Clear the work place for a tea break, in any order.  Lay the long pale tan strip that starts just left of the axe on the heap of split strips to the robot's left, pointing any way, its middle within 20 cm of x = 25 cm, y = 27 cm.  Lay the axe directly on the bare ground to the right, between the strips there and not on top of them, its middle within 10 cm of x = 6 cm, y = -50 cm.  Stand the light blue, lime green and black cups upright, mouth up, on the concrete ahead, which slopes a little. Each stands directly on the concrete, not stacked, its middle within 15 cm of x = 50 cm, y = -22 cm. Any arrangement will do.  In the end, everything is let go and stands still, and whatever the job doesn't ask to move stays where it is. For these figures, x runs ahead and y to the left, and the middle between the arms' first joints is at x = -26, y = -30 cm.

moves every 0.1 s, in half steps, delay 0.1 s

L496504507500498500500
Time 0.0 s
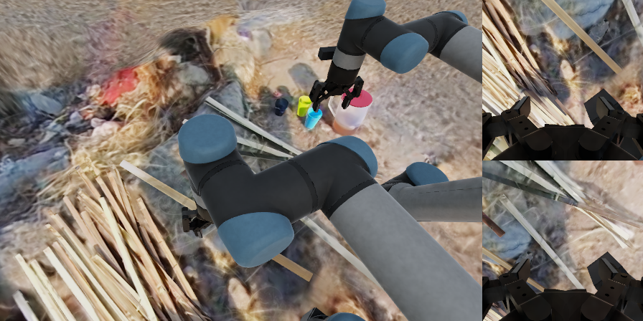C553 R567638404498600499598502517085 L489637306501600498599499517085

L486518532502492500500
L472538563502482499500
L459562595503472497500
L449588617503464497500
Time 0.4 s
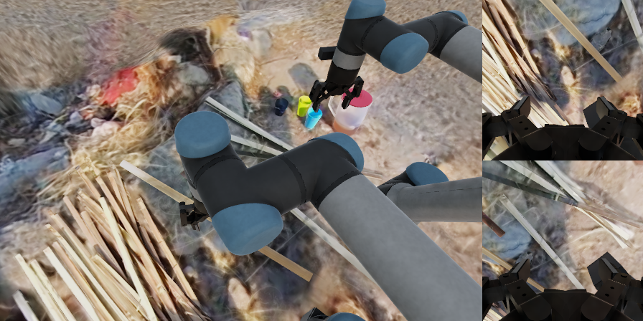C553 R567638404498600499598502517085 L486641314501600500597499524085

L442612630505460497500
L441634636505454495500
L443654632506452493500
L450672624506450493500
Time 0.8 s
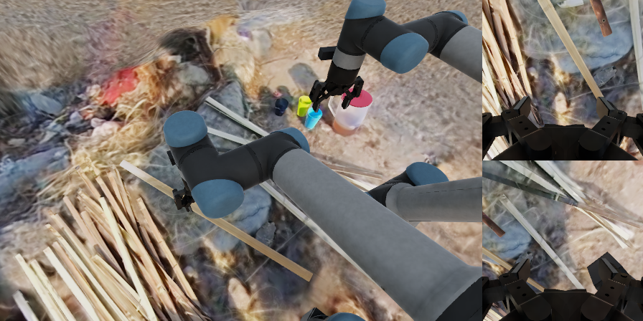C553 R567638404498600499598502517085 L475661338503600504588495548085

L457680609506452493500
L466684591504452493500
L475678570502456492500
L483662552502460492500
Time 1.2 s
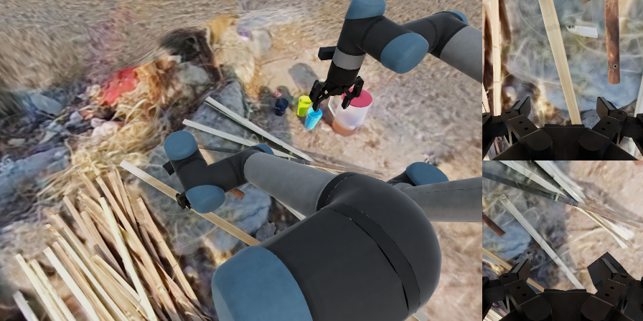C553 R567638404498600499598502517085 L467693358505599509569490572085

L490638535502466492500
L495606521503474495500
L498566510501484496500
L500530502500494498500
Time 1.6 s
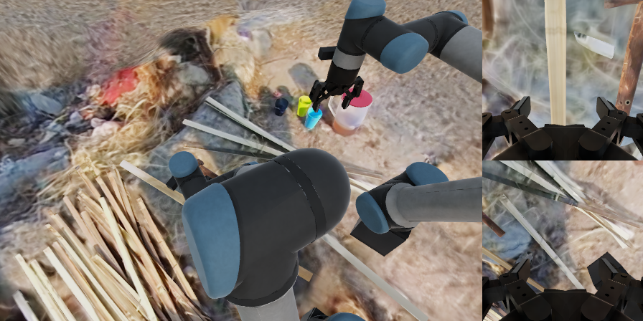C553 R567638404498600499598502517085 L465716365507599512553486584085

L500510498
L501504496
L501504496
L501504496
L501504496
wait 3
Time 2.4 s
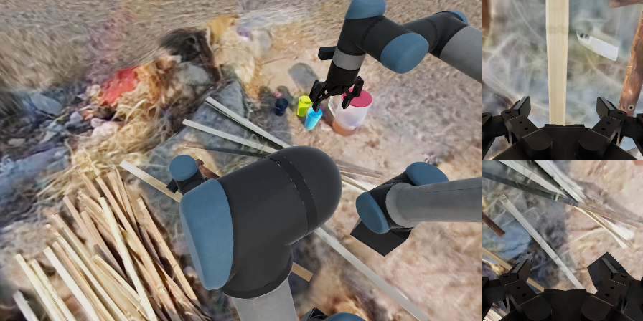C553 R567638404498600499598502517085 L465719365507599512551486585085

hold
L500538502
L500606502
L500634498
L501588496
L500526498
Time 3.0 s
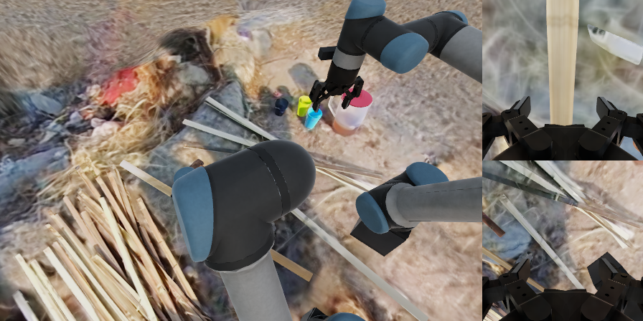C553 R567638404498600499598502517085 L465735365507599512551486585085

hold
hold
hold
L500498500500500500460
L500498500500500500460
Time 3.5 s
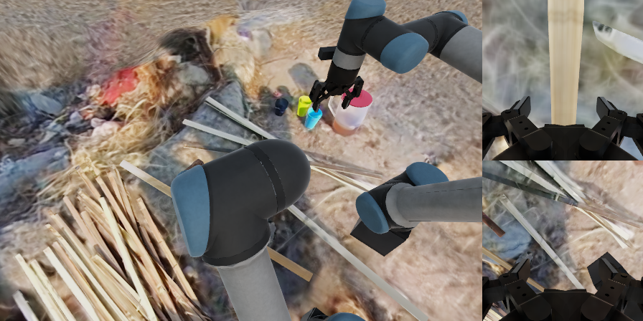C553 R567638404498600499598502517085 L465737365508599512551486585083

L500498500500500500460
L500498500500500500460
L500500500500500500460
L500500500500500500461
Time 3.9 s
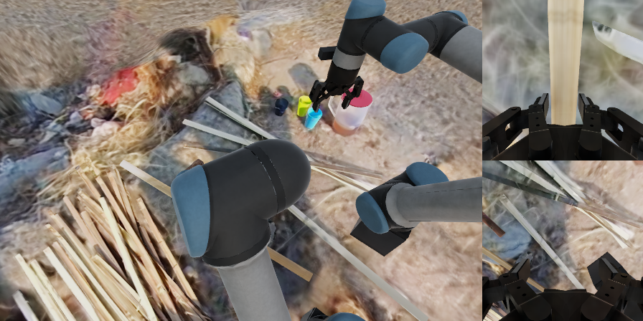C553 R567638404498600499598502517085 L465737365508599512551486585034

L500500500500500500471
L500500500500500500471
L500500500500500500471
hold
L494466501
L481390493
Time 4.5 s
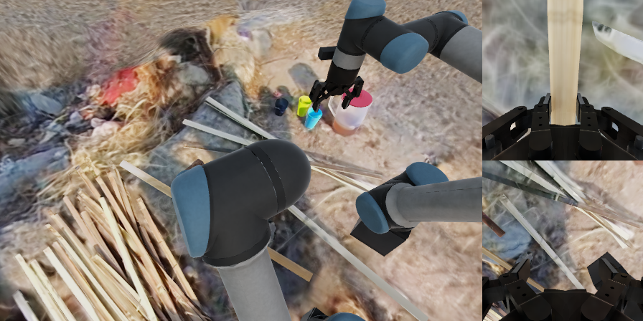C553 R567638404498600499598502517085 L465736365508599512551486585029

L471322483
L476332480
L486408488
L497472497
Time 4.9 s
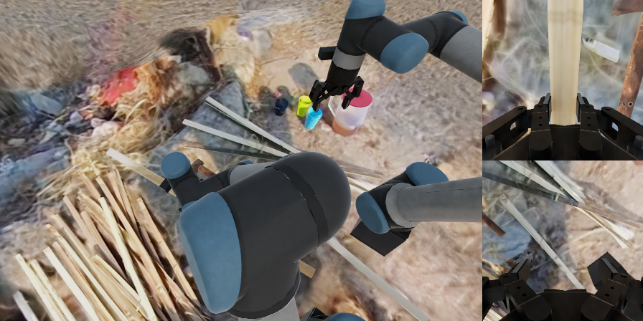C553 R567638404498600499598502517085 L461711362508599512551486585029

hold
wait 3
L485502494
L449506471499502504490
L400516437497504505490
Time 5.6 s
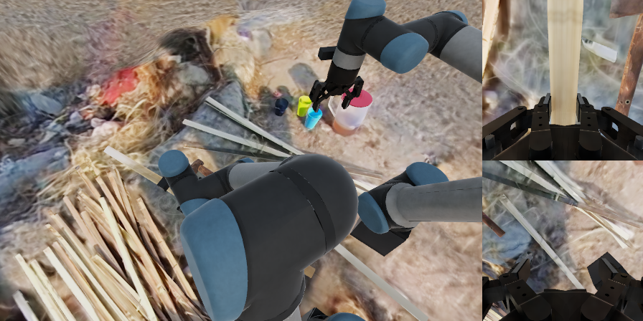C553 R567638404498600499598502517085 L459709361507599512551486585029

L356524398494506507490
L326530359492508506490
L314534324490508508490
L319538296488510505490
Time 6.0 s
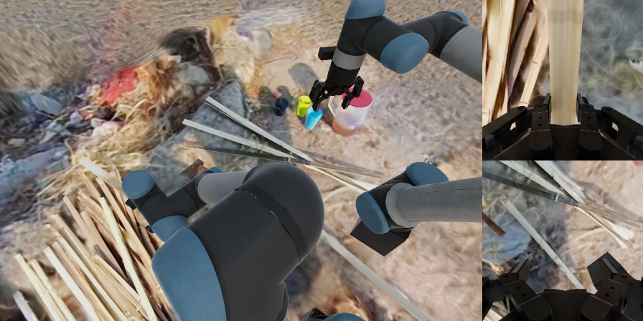C553 R567638404498600499598502517085 L433713341504600508555491583029

L337540280489510503490
L364540278489510502490
L395536296490508500490
L427528334492506498490
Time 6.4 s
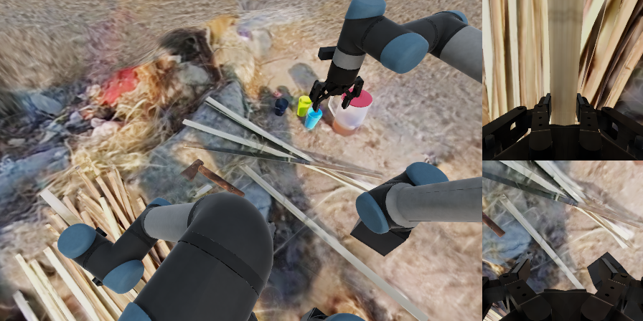C553 R567638404498600499598502517085 L405719302501600502560498580029

L456518393496504499490
L483510451
L497506489
L500504500
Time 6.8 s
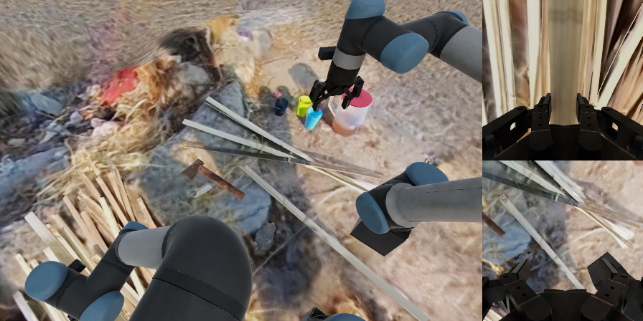C553 R567638404498600499598502517085 L397722284502600500562499578029

L500504500
L500504500
L500504500
hold
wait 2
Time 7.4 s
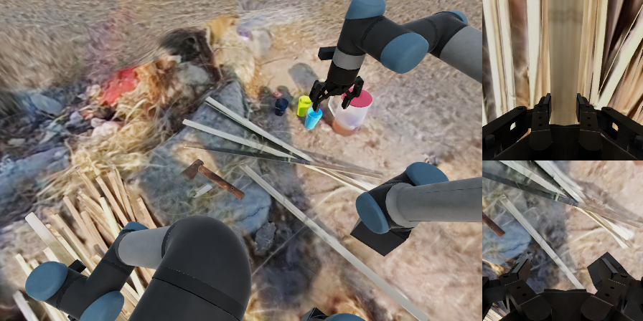C553 R567638404498600499598502517085 L397723284502600499562499579029

hold
L500530502
L500586500
L500610500
L502574499
L502522499
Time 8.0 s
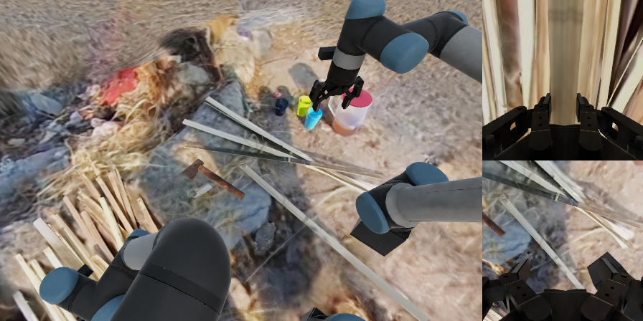C553 R567638404498600499598502517085 L397736284502600499562499578029

hold
hold
hold
L502498499498500500530
L502498499498500500530
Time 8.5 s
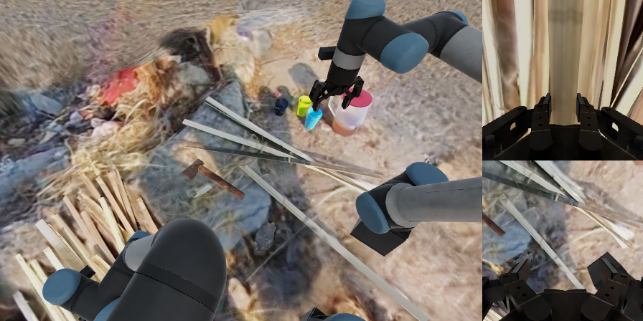C553 R567638404498600499598502517085 L397737284502600499562500578029

L500498500500500500530
L500498500500500500522
L500488500500500500509
L500476500
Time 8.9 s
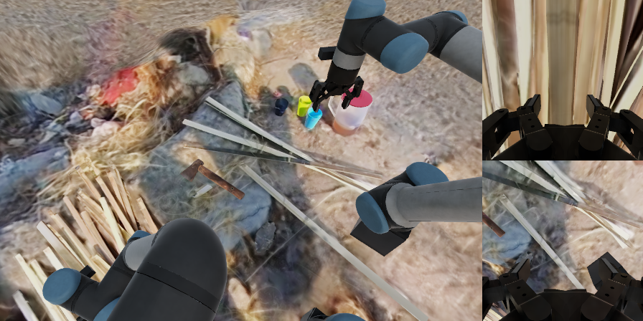C553 R567638404498600499598502517085 L397737284502600499562500578060

L500476500
L500474500
L500472500
L500474500
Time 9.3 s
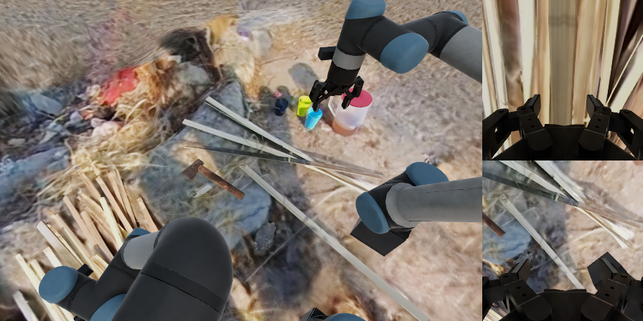C553 R567638404498600499598502517085 L397733284502600499562500578060

L500474500500500500525
L500472500500500500525
L500474500500500500523
L500474502500500500510
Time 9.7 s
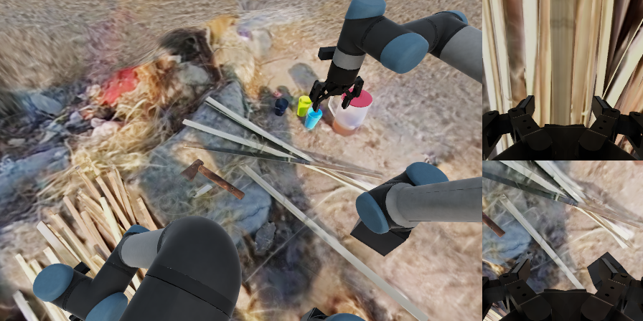C553 R567638404498600499598502517085 L397728284502600499562500578079

L498472501
L498474501
L498474501
L500472500
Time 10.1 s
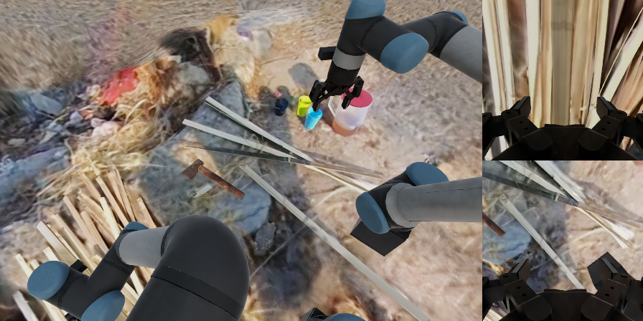C553 R567638404498600499598502517085 L397723284502600498562500578085

L498474500
L498486500
L498496501
hold
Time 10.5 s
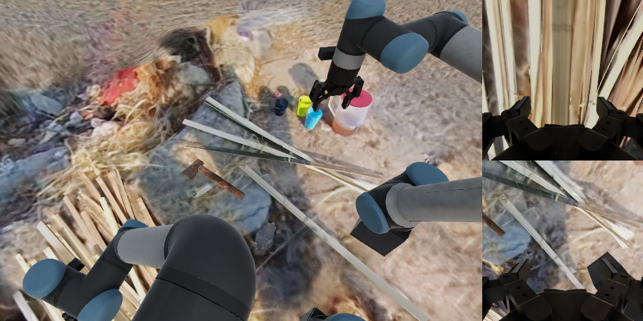C553 R567638404498600499598502517085 L397720284502600499562500578085

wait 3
R495500505
R480502516500494500500
R455504532500488500500
R429510549500482500500
R403518563500478500500
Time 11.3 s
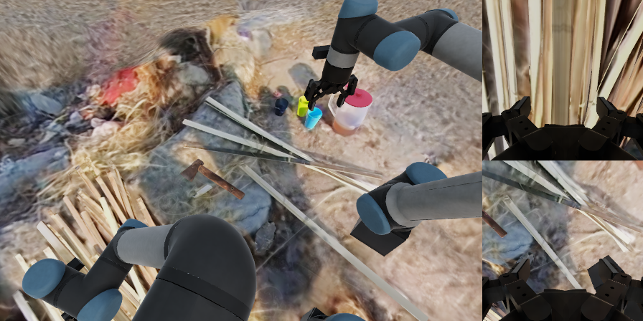C553 R563639408499600498598502522085 L397720284502600499562500578085

R376532569502474500500
R354548570502470500500
R333568563502468500500
R317590551500466498500
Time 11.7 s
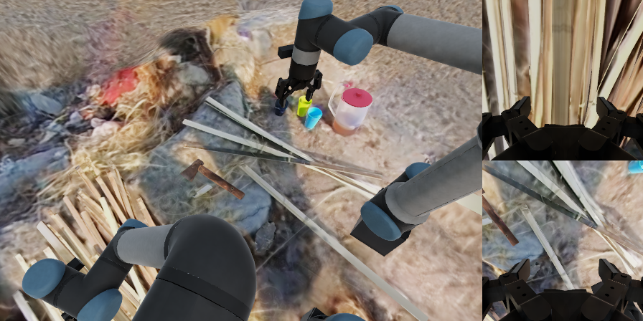C553 R540645420499600499593502538085 L397720284502600499562500578085

R304612535502464499500
R301632516502464499500
R304648496502464500500
R313660474500466500500
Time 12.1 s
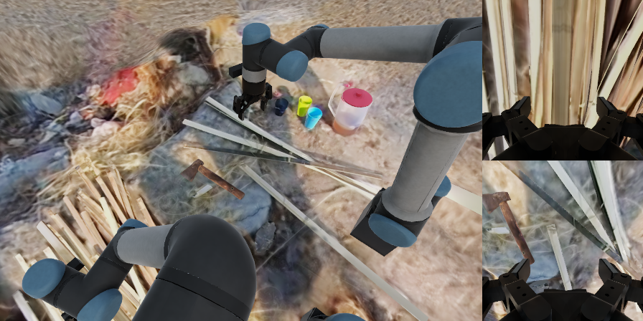C553 R505666425500600499582500557085 L397720284502600499562500578085

R329664459500466500500
R350658448500470500500
R376648443500474500500
R402628444502480500500
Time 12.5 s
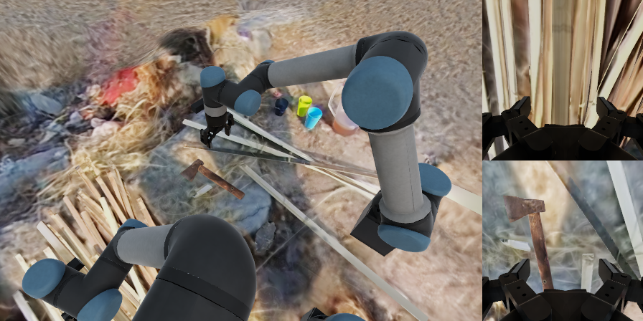C553 R475695418500600499569500572085 L397720284502600499562500578085

R431598453502484500500
R458560469500490500500
R480528487
R493508496
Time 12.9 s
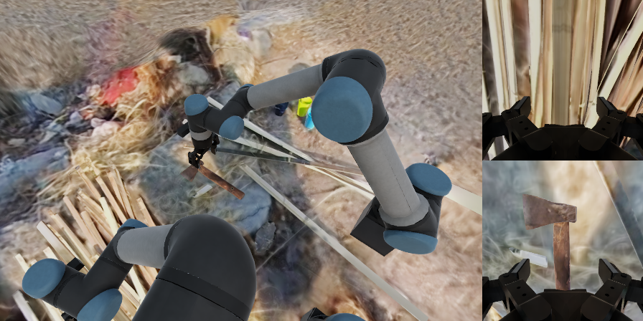C553 R464712411500600500562500578085 L397720284502600499562500578085

R496502499
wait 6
R495542503
R491618504
R493650504
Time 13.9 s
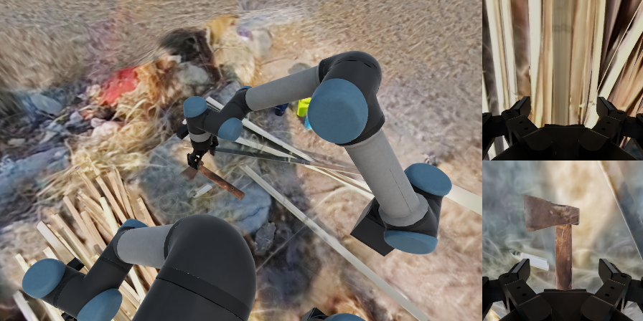C553 R463717411500600500562500578085 L397720284502600499562500578085

R498598501
R502530500
hold
hold
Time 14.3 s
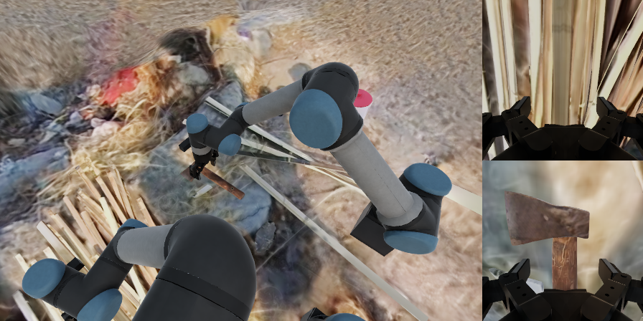C553 R462732411500600500562500578085 L397720284502600499562500578085

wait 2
R500498500500500500460
R500498500502500500460
R500498500502500500460
R500498502500500500460
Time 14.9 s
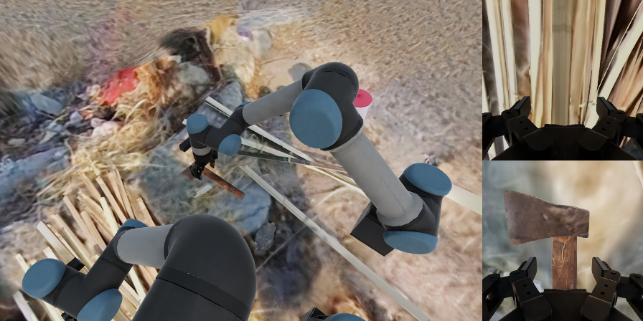C553 R462732411500600500562500578061 L397720284502600499562500578085

R498498500500500500460
R498498500500500500460
R500498502502500500466
R500500500500500500471
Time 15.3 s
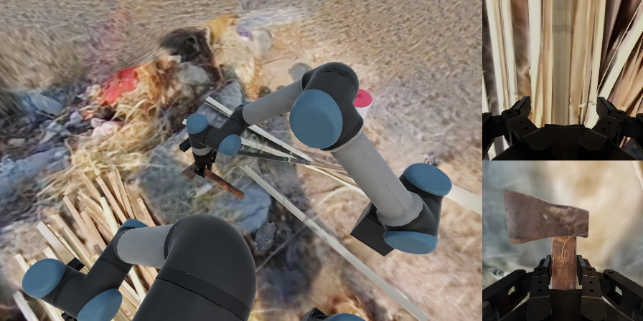C553 R462732411500600500562500578029 L397720284502600499562500578085

R500500500500500500471
R500500500500500500471
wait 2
R503462503
R514394503
R520366503
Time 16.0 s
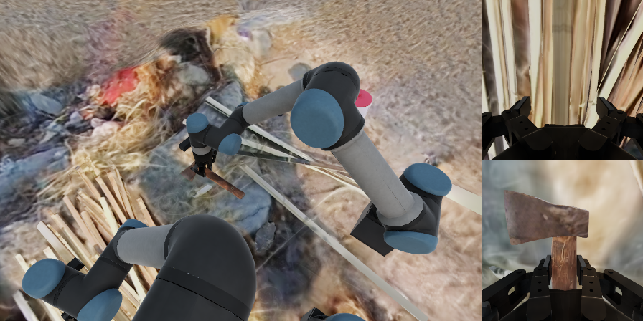C553 R463729411501600500562500579029 L397720284502600499562500578085

R516412504
R505472503
hold
hold
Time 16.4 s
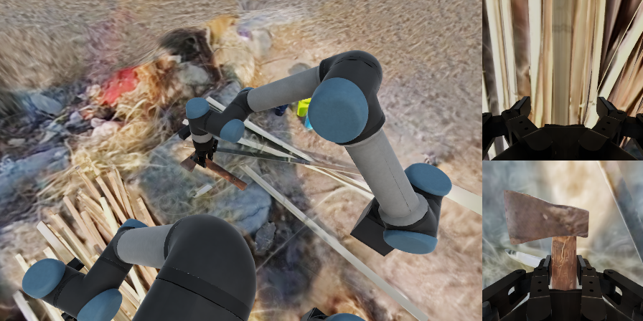C553 R465715411500600500562500579029 L397720284502600499562500578085

hold
R509500506
R532502520
R566506541498500501490
R603510558496500501490
R636512568
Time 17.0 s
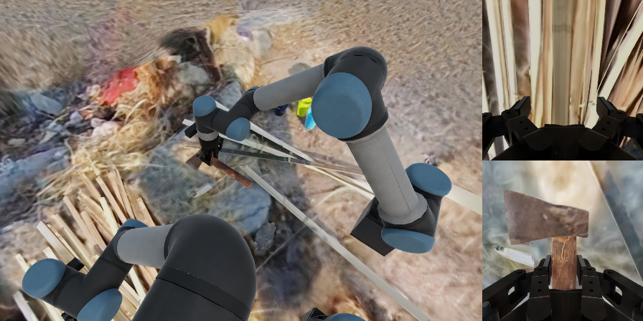C553 R473716415500600499562500579029 L397720284502600499562500578085

R666514564496502501490
R688514556493502502490
R703516538493502502490
R709516519495500503490
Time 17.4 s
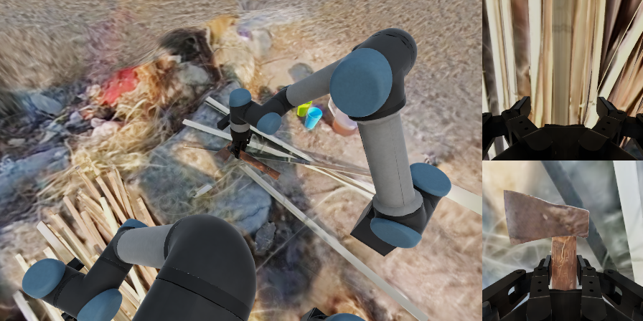C553 R503719426500600495563504578029 L397720284502600499562500578085

R709516495495500505490
R702514472495500505490
R687514450494500507490
R665510437497502505490
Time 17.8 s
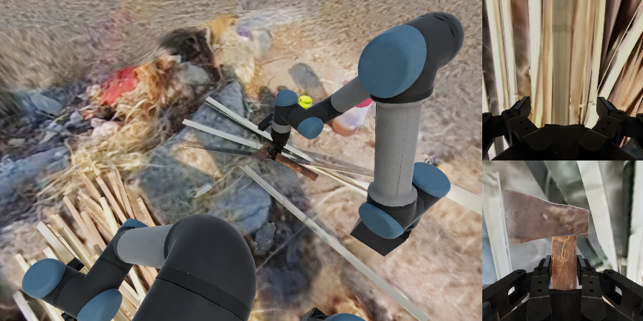C553 R542723424498600492562508578029 L397720284502600499562500578085

R641508429496502507490
R616508427497502505490
R588506433
R563504445499500504490
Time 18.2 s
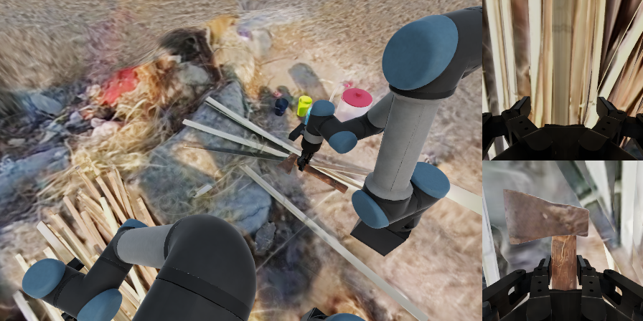C553 R567724411494599489563512577029 L397720284502600499562500578085

R535502465
R514500485
hold
hold
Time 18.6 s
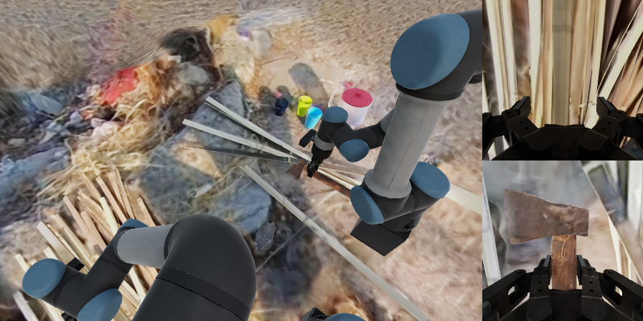C553 R573725405493599489563513577029 L397720284502600499562500578085

hold
hold
R500508502
R499526506
R498552510
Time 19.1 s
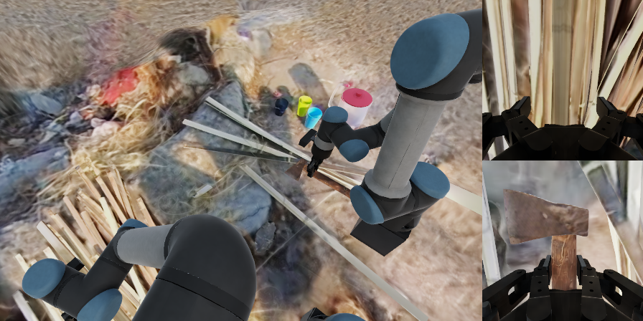C553 R573725406493599489563513577029 L397720284502600499562500578085

R498576510
R499592504
R503596497
R504590491
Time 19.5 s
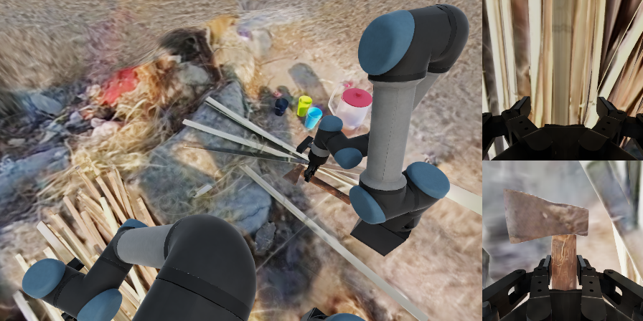C553 R573739407493599489563513577029 L397720284502600499562500578085

R505574489
R503550488
R502524492
R500508498
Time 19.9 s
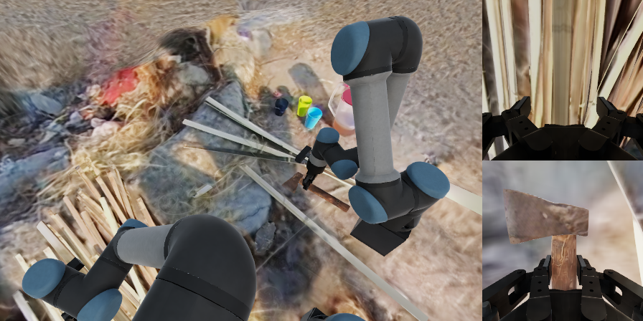C553 R573750405493599489563513577029 L397720284502600499562500578085

hold
hold
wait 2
R500502498500500500531
R500500498500500500531
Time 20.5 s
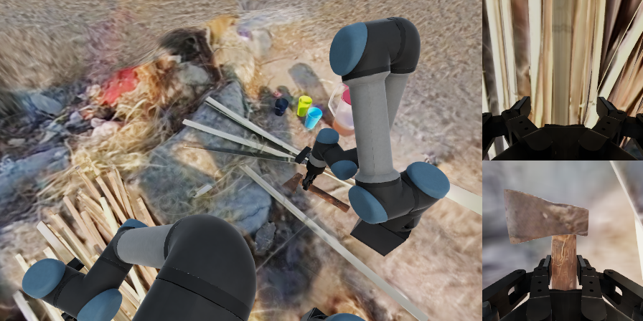C553 R573751405493599489563513577029 L397720284502600499562500578085

R500500498500500500531
R500500498498500500523
R500488498500500500511
R500476500
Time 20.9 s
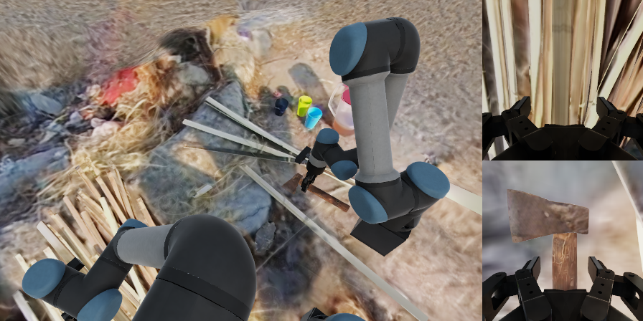C553 R574751405493599489563513577060 L397720284502600499562500578085

R500476500
R500476502
R500472500
R500474500
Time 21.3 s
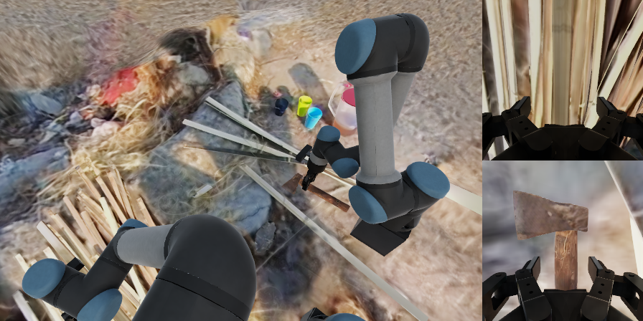C553 R573747405493599489563513577060 L397720284502600499562500578085

R500474500500500500525
R500474500500500500525
R500474500500500500524
R500474498500500500512
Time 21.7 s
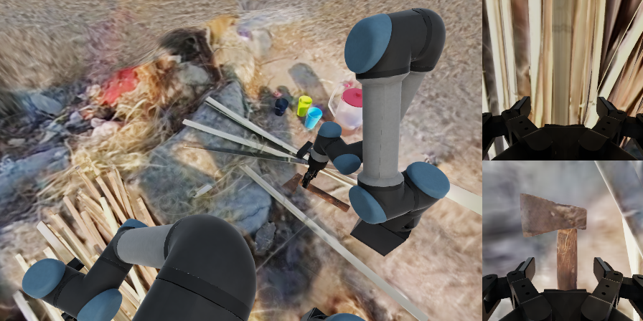C553 R573742405493599489563513577079 L397720284502600499562500578085

R500472498
R500474500
R500476500
R500472500
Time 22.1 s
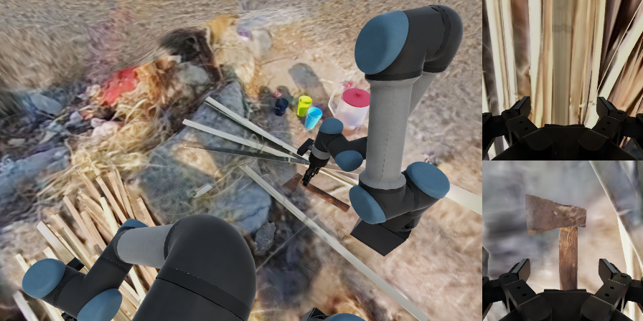C553 R573738405493599489563513577085 L397720284502600499562500578085

R500474500
R500474500
R500474498
R500476500
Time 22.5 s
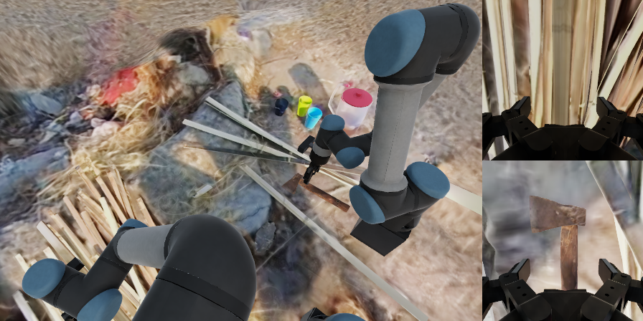C553 R573733405493599489563513577085 L397720284502600499562500578085

R500488500
hold
hold
hold
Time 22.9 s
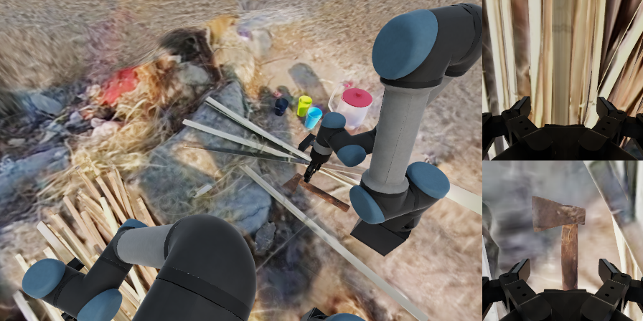C553 R573731405493599489563513577085 L397720284502600499562500578085

R501498515502502500500
R499496557502510499500
R498494619507518498500
R501490675509528498500
R514484715511532497500
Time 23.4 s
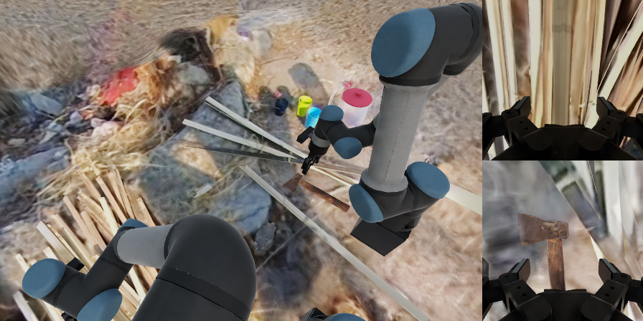C553 R573730419493599492568511572085 L397720284502600499562500578085

R531474740511538497500
R547466750514540495500
R563460741513540497500
R572458721511538497500
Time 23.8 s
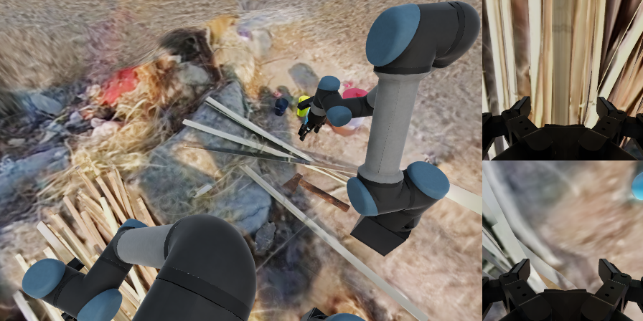C553 R579725462494600502583504555085 L397720284502600499562500578085

R574458689509534498500
R564466643507526498500
R544478589504516499500
R522494536500508498500
